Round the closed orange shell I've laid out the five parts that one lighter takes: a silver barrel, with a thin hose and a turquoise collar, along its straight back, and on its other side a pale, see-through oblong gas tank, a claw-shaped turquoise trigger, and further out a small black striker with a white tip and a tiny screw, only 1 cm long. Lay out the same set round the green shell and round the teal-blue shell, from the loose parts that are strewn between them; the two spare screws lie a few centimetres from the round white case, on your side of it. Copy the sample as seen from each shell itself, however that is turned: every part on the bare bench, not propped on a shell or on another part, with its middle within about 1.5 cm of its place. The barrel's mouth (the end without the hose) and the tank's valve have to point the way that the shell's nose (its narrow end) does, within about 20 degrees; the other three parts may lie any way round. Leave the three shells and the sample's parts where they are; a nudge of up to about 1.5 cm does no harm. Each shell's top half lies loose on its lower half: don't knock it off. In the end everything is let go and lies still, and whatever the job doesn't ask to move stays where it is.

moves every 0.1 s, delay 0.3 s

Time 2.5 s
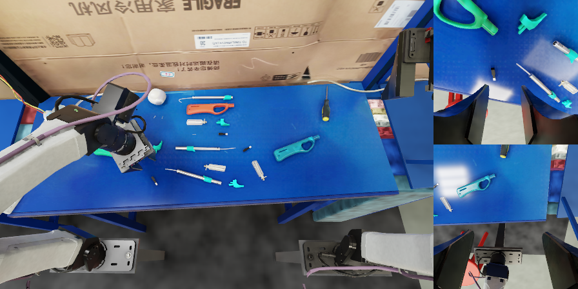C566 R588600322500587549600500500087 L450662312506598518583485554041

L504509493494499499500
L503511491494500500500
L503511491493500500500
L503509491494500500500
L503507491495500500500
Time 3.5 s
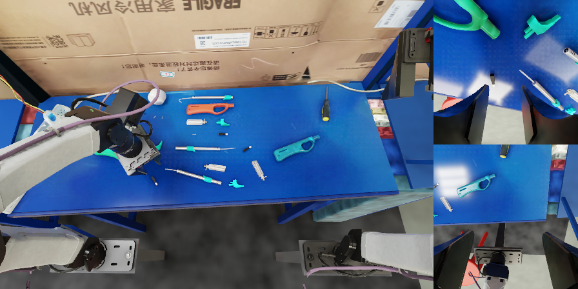C566 R588600322500587549600500500087 L451667312505599513582488556041

L502503492496500499500
L502503492496500499500
L502503492496500499500
L502503492496500499500
L502503492496500499500
L501502492497500499500
L501502493
L500501496
L501499498
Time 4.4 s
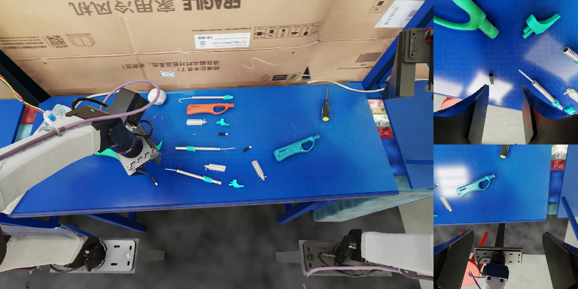C566 R588600322500587549600500500087 L452667311506599512582488556041

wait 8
L498508494496500502500
L496517489492500503500
L494523485489500504500
L493526483488500505500
L494521487490500504500
L495516490492500503500
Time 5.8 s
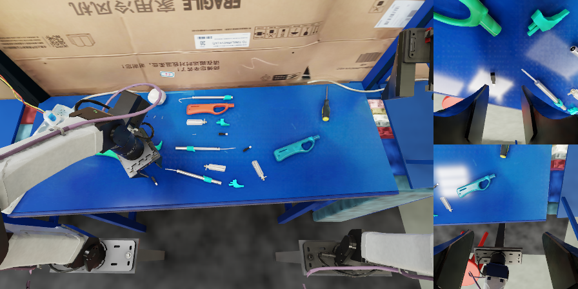C566 R588600322500587549600500500087 L451672308504600504582495557041

L497511493494500503500
L497509495496500502500
L498506496497500501500
L498505497497500501500
L498505497497500501460
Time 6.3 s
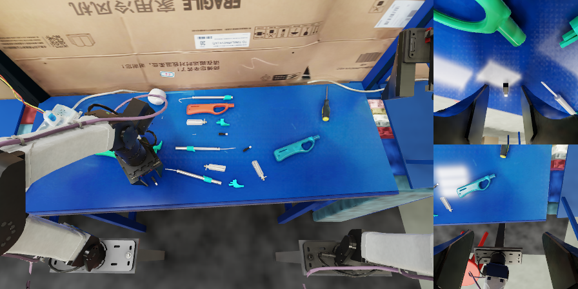C566 R588600322500587549600500500087 L450676305501600496582501557041

L498505497497500501460
L497505497497500502481
L496505497498500503500
L496505497498500503500
L496505497498500502500
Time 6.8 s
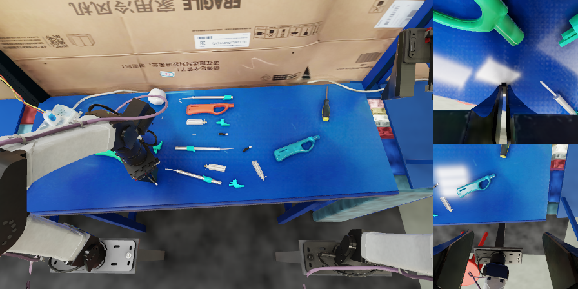C566 R588600322500587549600500500087 L451676305502600496582500557005

L499492504504500500496
L502480510510500497496
L503472514514500496496
L504465516517500495496
L502467514516501495496
L499470511514501496496
L487473508515505499496
L474474507516509501496
